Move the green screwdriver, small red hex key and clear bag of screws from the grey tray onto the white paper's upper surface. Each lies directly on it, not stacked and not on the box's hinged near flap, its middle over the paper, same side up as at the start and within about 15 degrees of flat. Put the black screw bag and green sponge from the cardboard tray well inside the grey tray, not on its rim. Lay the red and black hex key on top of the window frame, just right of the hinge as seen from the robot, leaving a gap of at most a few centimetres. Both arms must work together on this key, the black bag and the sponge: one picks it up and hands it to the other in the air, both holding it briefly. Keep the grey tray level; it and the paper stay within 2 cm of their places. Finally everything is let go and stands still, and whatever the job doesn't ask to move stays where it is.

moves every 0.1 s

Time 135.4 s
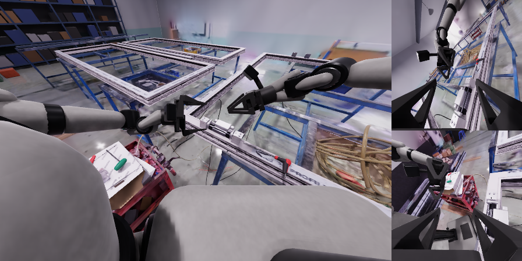C546 R534563333412548506532548582068e605501256 L506556320600500500500571429080e418515267

R621583516476541482500e509509482
R608570498478536483500e507507485
R579547497487524488500e505504488
R521516494495506497500
R494499500
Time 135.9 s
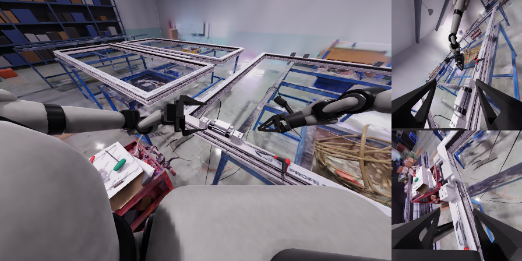C546 R569586334429566524568555548068e608504250 L506556320600500500500571429080e418515267

R496498501
hold
hold
R508502503499502499500e501501501
R533511508496510494500e503504502
R567522511491521488500e505508503
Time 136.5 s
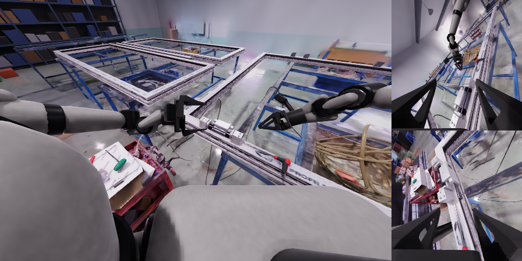C546 R574586338434570527574553542068e609504251 L506556320600500500500571429080e418515267

R603537502484531484500e508512504
R626542483479537481500e509515504
R636541458474540479500e510516503
R634536431469540480500e510517503
R622526409466537482500e510517503
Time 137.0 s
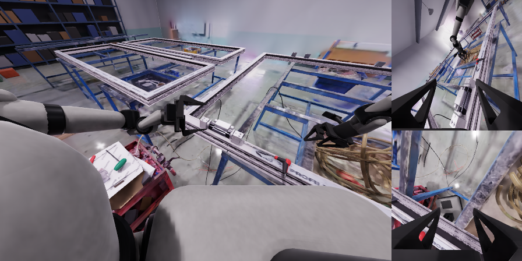C546 R637601322482596520592523468068e613511254 L506556320600500500500571429080e418515267

R603515395466534485500e509516502
R579503395468529488500e507513501
R556494406472524491500e506511501
R535490428479517495500e505508500
R519493455487510498500e503506500
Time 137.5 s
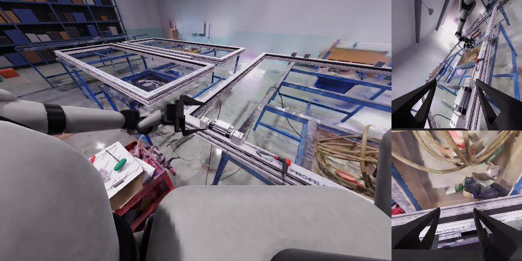C546 R669600281498598478571486431068e616516254 L506556320600500500500571429080e418515267

R508498477493504499500e501503500
R503501490497501499500
R502501495
R502501496
R502501495
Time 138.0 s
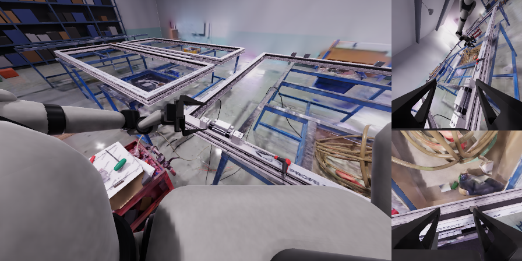C546 R671599278499597475569483430068e616517254 L506556320600500500500571429080e418515267

R502501495
R501501497
R500501498
R501500498
hold
hold
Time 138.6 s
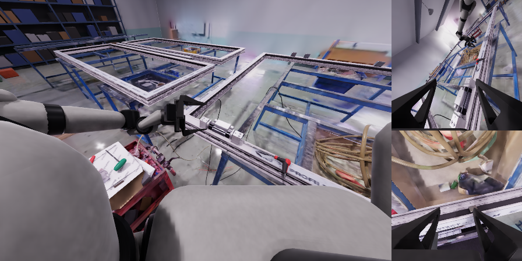C546 R671599277499597474569482430068e616517254 L506556320600500500500571429080e418515267

R501500499500501500478 L500500500500500500509
R501500499500501500478 L500500500500500500509
R500500500500500500489 L500500500500500500505
hold
hold
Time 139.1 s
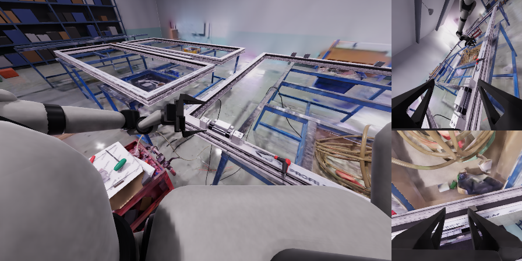C546 R671599276499597474569482430045e616518255 L506556320600500500500571429089e418515267

hold
R500510503501501500500e501506504
R501537509503505500500e503521512
R501568511504509499500e504541520
R497588504504512500500e503554521
R494585494503512500500e500553515
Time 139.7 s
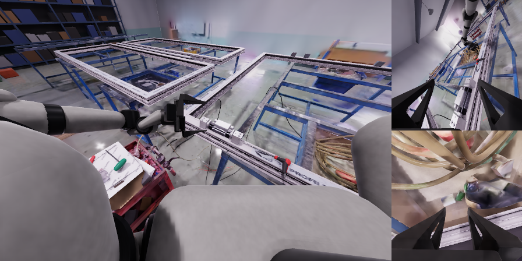C546 R671626279497598480558486420045e618531260 L506556320600500500500571429089e418515267

R495558490501509499500e499537508
R496525495500504500500e499516503
R502502501
R504496503
R502498502
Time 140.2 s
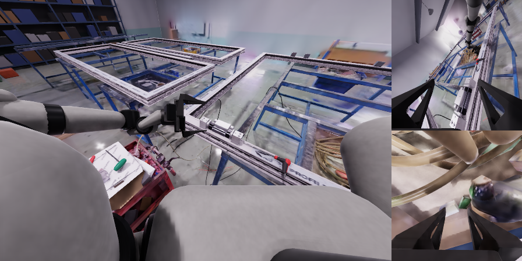C546 R669637277495598481554486417045e617540262 L506556320600500500500571429089e418515267

R502498501
R502498501
R502498501
R501499501
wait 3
R501504498e500502500
R502514491502500502500e501510499
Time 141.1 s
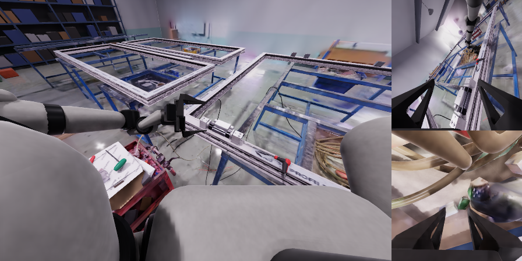C546 R671637278496598483553487416045e617541262 L506556320600500500500571429089e418515267

R503525482503500504500e501519497
R501532467501501505500e501525495
R496532465500501506500e500523494
R495522474500501504500e500516495
R496514477497501502500e499510497
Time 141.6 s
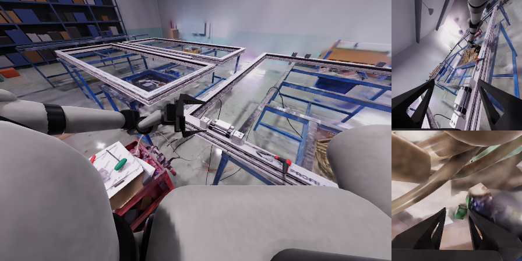C546 R674645273492599491553496416044e618548261 L506556320600500500500571429089e418515267

R494516470495501502500e499510497
R494512477495501502500
R493517470493500502500e499510497
R492515472494500502500e499509497
R493512477495500502500
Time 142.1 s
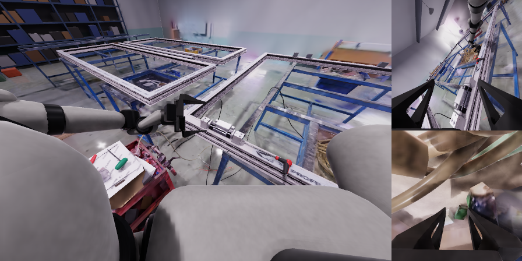C546 R673646271491599491553497415044e618548261 L506556320600500500500571429089e418515267

R495509481495500502500
R496509479495500501500e500508497
R497507483496500501500
R498504485496500501500
R501503488497500500500
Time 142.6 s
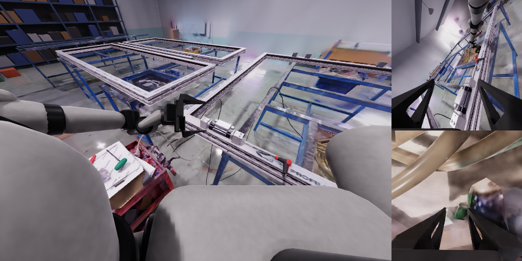C546 R671648271488599490553498415044e618549261 L506556320600500500500571429089e418515267

R501502488497500499500
R501503487496500499500
R501502488496500499500
R502501489497500499500
R502501490
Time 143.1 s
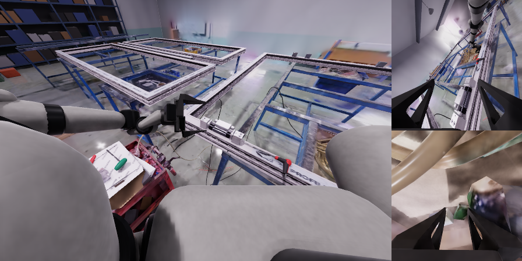C546 R670648270488599489553497415044e618549261 L506556320600500500500571429089e418515267

R502500490
R502500491
R502501490
R502501490
R502500490
R502500490
R502500490
R502501490
R502501490
R499487497500493501540
R496474503503486502540
R499467504504483501533
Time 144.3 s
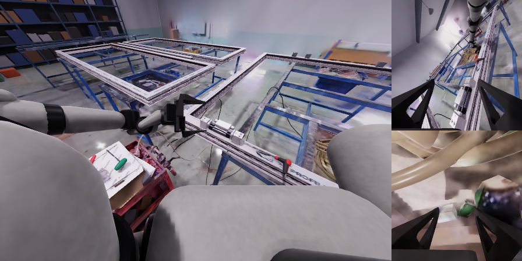C546 R666646271484598492563504422075e618543259 L506556320600500500500571429089e418515267

R505464503504482500518
R510465506504482499512
R500500500500500500505 B500500500
R500500500500500500505
R502507495500495500500
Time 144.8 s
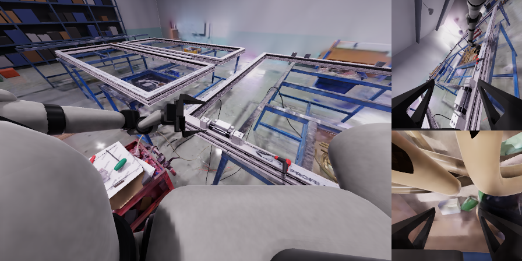C546 R665642273482598493567507426089e619538257 L506556320600500500500571429089e418515267

R502514483498490501500
R502512491500496500500
R502514492e500510501
R502510495
R498506494
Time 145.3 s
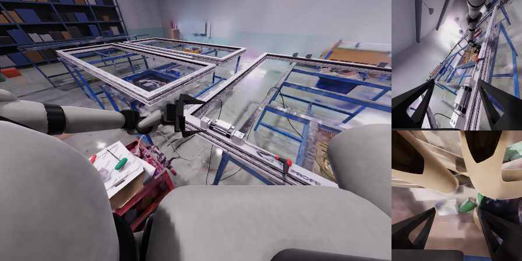C546 R669648275482598493571508430088e623542260 L510560323600500500500571429089e421519271

R499504494
R499504494
R498493497498501500500e500493498
R496472503499503500500e500477495
R496464506499503500500e500471494
R501473508e500480496
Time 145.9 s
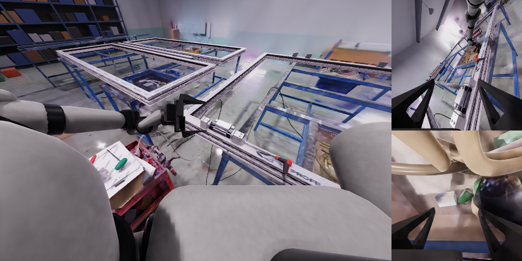C546 R669640273484598490569504428090e623537259 L510560323600500500500571429089e421519271

R499490511
R494499507
R494500507
R495500505
R495500506
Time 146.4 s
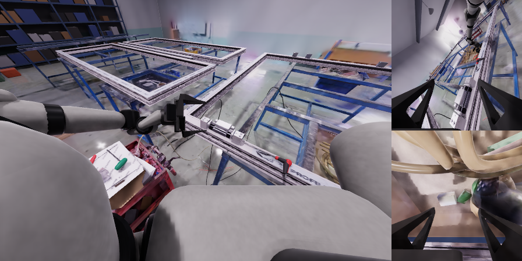C546 R670639274484598491569505428090e623535258 L510560323600500500500571429089e421519271

R496500505
R498500502
R499500502
R499500502
R499499502
hold
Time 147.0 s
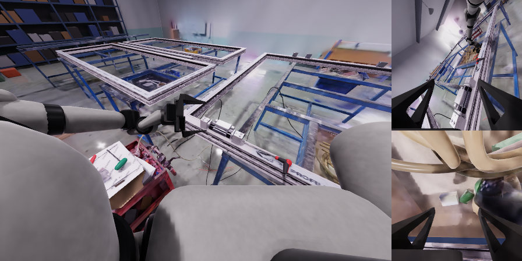C546 R665635272483598491569506428090e619531255 L506556320600500500500571429089e418515267

hold
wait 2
R503498502501498499500e500496499
R507494507504492496500e499489497
R512489515507485492500e497480495
R515481520510479490500e495472491
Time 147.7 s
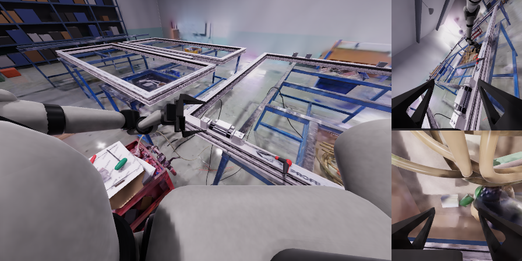C546 R667633275490599495580505440090e618527254 L506556320600500500500571429089e418515267

R511477527513475491500e494470488
R503476528514475493500e493470485
R496479521512477495500e492474484
R493483515510481496500e492480485
R494489509506488498500e494488490
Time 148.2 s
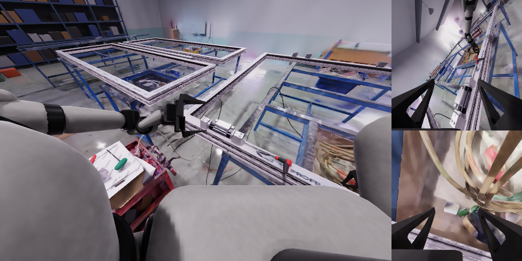C546 R666624286498599512597505475090e616514247 L506556320600500500500571429089e418515267

R497494507503494500500e497496496
R500497506502498500500
R500501502
R501501498
R502500498
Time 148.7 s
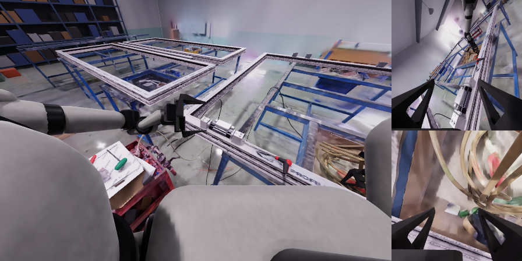C546 R665623287498599514597506478090e615513246 L506556320600500500500571429089e418515267

R502500499
hold
hold
hold
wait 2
R500503499500497500500e500502501
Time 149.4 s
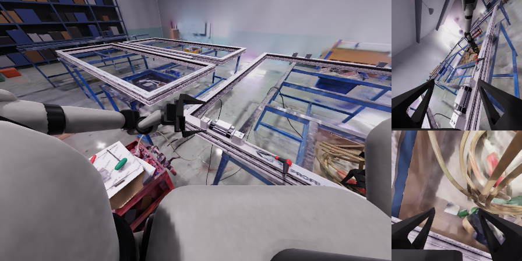C546 R666623287498599515598505479090e615514246 L506556320600500500500571429089e418515267

R500512497499490500500e501507505
R499522495496481501500e501513510
R496525496494473502500e499516516
R495520499492469503500e497514519
R496511504492472502500e496510518
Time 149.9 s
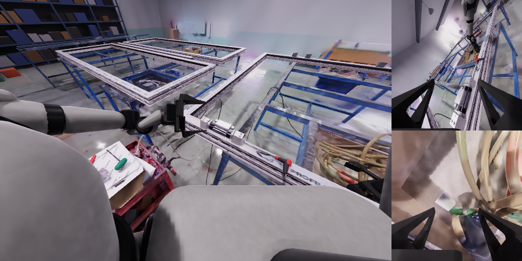C546 R666633281492600501598507518090e615519251 L506556320600500500500571429089e418515267

R498503511496481501500e497505512
R497501507499492501500e499501505
hold
R500500498
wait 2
R508499499e500504503
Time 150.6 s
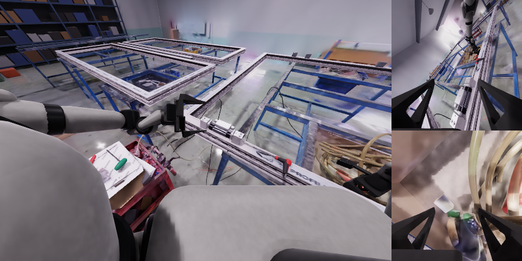C546 R665634284492600498595509530090e614521255 L506556320600500500500571429089e418515267

R523500498e501513510
R527500498e501516512
R514503496e501510507
R501504498
R498502501
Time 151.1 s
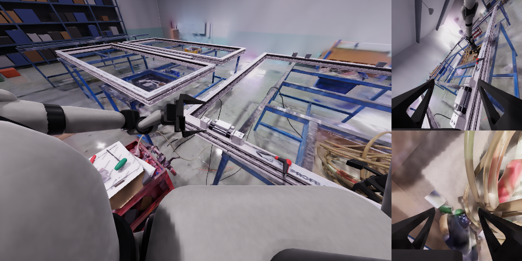C546 R673633283492600498595508529090e615524257 L506556320600500500500571429089e418515267

R499501502
R499501502
R499501502
R499501502
R500500502
hold
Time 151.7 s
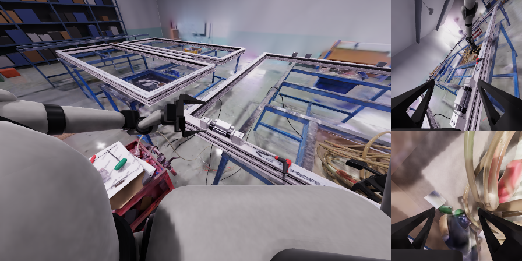C546 R673633283492600498595508529090e615525257 L506556320600500500500571429089e418515267

hold
R497502499500497501500e501501499
R493505494499489504500e503502496
R490506486497479508500e505503492
R487505478494474510500e506503491
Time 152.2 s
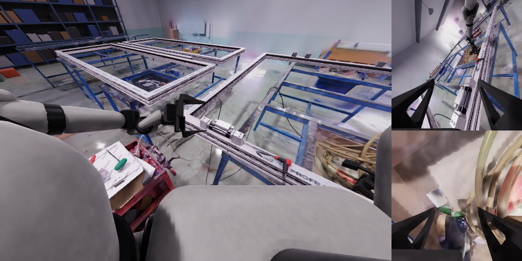C546 R670635283486599494586515549090e616526256 L506556320600500500500571429089e418515267

R489504469492477509500e505502491
R495501472493485506500e503500493
R499500483496494502500e501499496
R499500492
R499500496
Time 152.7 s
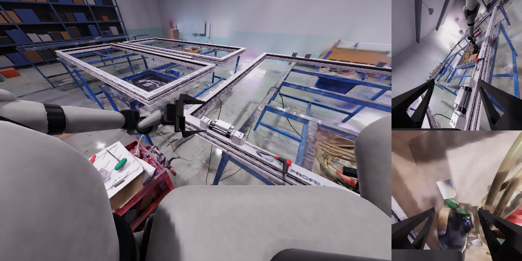C546 R668635276481597485574524563090e617526254 L506556320600500500500571429089e418515267

R500499497
R500499497
R500499497
R500500496
R500500497
hold
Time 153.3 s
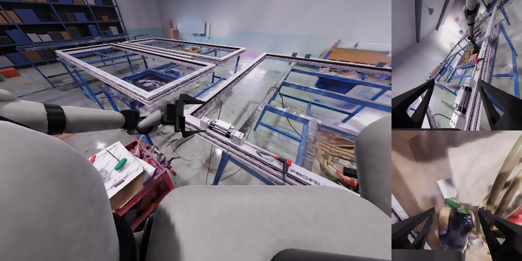C546 R668635275481597485574524563090e617527254 L506556320600500500500571429089e418515267

hold
hold
R500507497500499501500e501506503
R500519494499497501500e501517507
R501523492499497501500e501521508
R498516497e501514505
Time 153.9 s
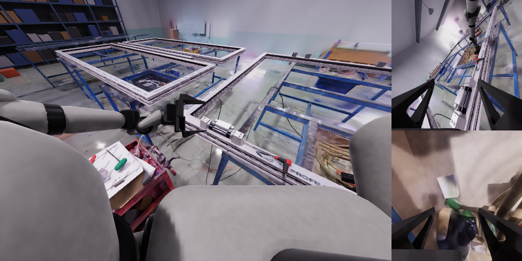C546 R667641272480596482571528564090e617530255 L506556320600500500500571429089e418515267

R500505503
R503499504
R502499504
R502499504
R502499503
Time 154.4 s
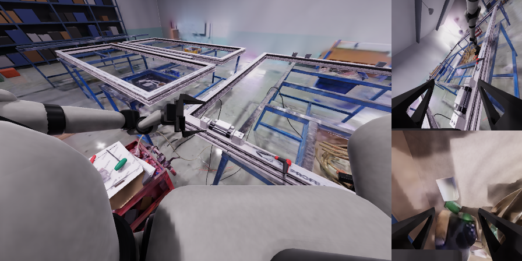C546 R667642273479596482571527565090e617532256 L506556320600500500500571429089e418515267

R501500502
hold
hold
hold
R504502503501501497500e500500500
R514505511505504490500e500500501
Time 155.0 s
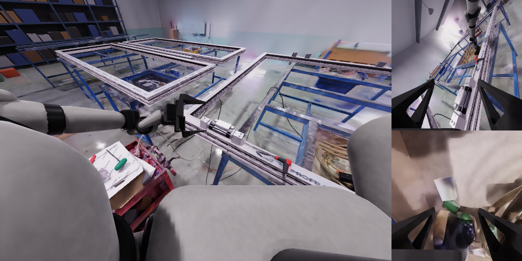C546 R669642273483597485572523565089e617532256 L506556320600500500500571429089e418515267

R523506518508506483500e499500501
R520504514507505485500e499499501
R513501513505503491500e500500501
R510497513504502495500
R508496513504501496500
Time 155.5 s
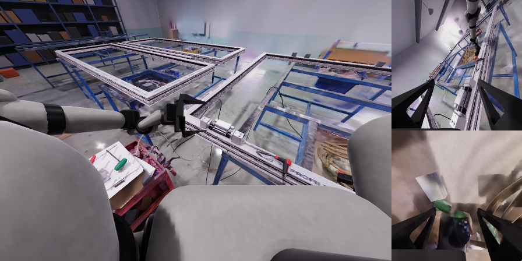C546 R676649277494599488578512562086e621536259 L510560323600500500500571429089e421519270

R508496512503501496505
R508496512503501497505
R507496512504501497500
R507496512504501497500
R507496512503500497505
R507496512503500497500
R507496512504501497505
R507496512504501497505
R507496512503500497505
R507496512503500497505
R507496512504501497505
R505494512505501496494
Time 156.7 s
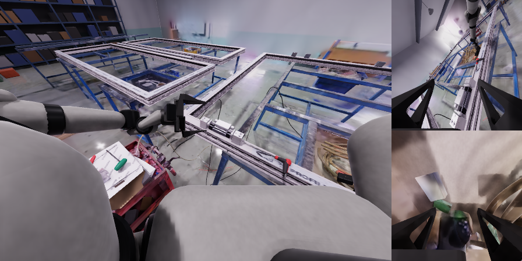C546 R676649277495599489578511562084e621536259 L510560323600500500500571429089e421519270

R504493512506501495494
R503493511505501496500
R502493510503501499500
R503494510
R502494510
R500495510
R501495510
